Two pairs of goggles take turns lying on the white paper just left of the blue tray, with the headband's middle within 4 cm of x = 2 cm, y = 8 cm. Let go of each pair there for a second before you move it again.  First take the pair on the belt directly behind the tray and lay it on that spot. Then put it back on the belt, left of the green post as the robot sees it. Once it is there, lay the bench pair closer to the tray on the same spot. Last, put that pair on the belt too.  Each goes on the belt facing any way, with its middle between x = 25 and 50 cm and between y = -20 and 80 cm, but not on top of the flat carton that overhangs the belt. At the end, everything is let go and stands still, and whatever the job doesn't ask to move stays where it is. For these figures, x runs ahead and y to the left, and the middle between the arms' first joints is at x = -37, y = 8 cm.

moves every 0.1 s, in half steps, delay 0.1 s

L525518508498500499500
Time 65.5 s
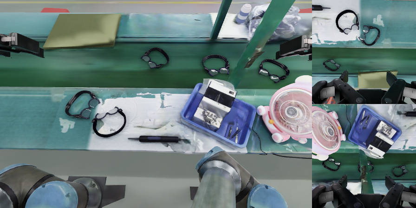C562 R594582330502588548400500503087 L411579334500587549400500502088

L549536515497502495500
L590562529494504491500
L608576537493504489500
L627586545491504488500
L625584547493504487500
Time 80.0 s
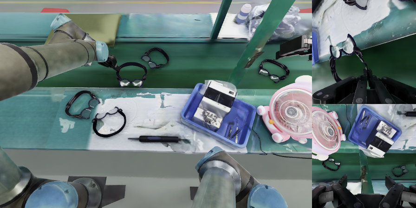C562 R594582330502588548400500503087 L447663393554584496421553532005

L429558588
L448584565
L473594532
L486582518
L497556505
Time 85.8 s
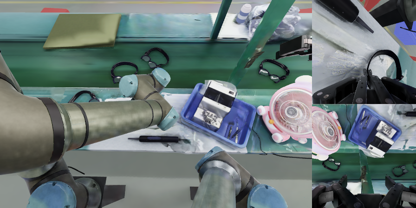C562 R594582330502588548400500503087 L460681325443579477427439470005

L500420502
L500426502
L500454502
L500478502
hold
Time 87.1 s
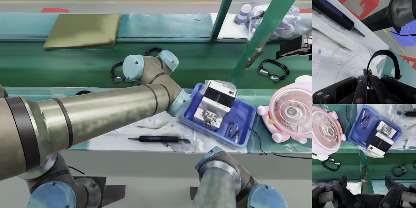C562 R594582330502588548400500503087 L469663330444579475428439467004

L626494557498458500497
L628502557500454500497
L628502557500454500497
L620518552500460502497
L612538550500462502497
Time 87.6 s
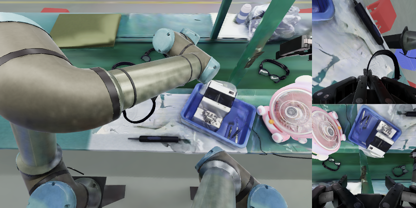C562 R594582330502588548400500503087 L498661343455579458442439446004

L581570535498476500497
L558586525498484500497
L527586510
L516572504
L504548499
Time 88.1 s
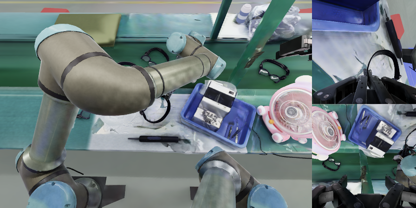C562 R594582330502588548400500503087 L513675350462579452451438438004

L501534498
L501516498500500500514
L500510498500500500507
L500504498500500500507
hold
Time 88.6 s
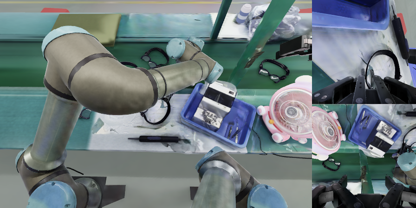C562 R594582330502588548400500503087 L513681350462579452451439438012

hold
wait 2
L504494501
L508488506
L514472515500500500512
L518466522500500500512
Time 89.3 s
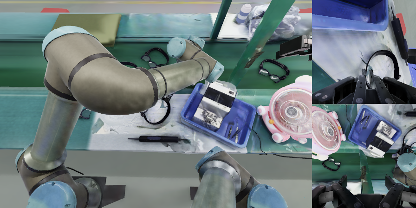C562 R594582330502588548400500503087 L514679350462579452451439438011

L516466523500500500522
L511474520500500500511
L505486511500500500510
L501496506
hold
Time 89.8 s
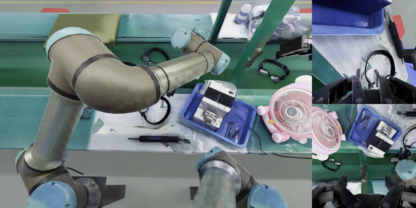C562 R594582330502588548400500503087 L517673354462579452451439438033

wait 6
L495510495500500500495
L489522490500500500495
L485532483500500500495
L485530481
L488522484
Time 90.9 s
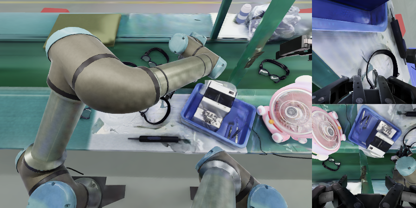C562 R594582330502588548400500503087 L515678352462579452451438438028

L493514487
L498506492500500500482
L500504494500500500482
L503500497500500500473
L501500498500500500487
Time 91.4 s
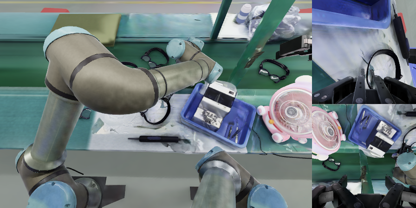C562 R594582330502588548400500503087 L513682350462579452451438438012

L501498498500500500491
hold
L502466501
L502432508
L504416524
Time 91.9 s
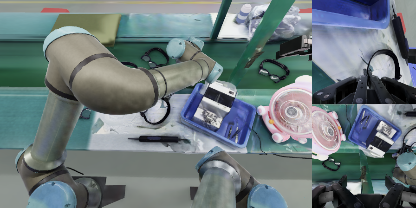C562 R594582330502588548400500503087 L513679350461578451452438438004

L503424536
L501456529
L501482512
hold
hold
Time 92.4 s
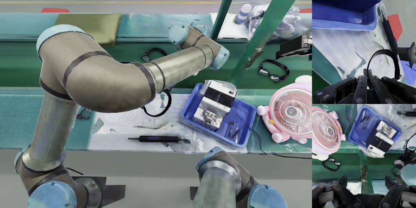C562 R594582330502588548400500503087 L513668355462579452451438438004

hold
L479484516
L456470532
L416462558
L393464574
L373476587
L373486587
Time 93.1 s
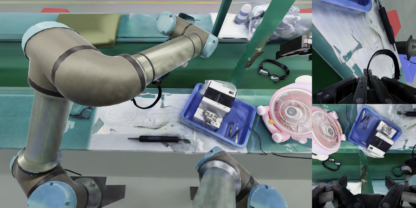C562 R594582330502588548400500503087 L498663365461578451452438438004

L373494587
L373500585
L371500586
L371500586
L371500588
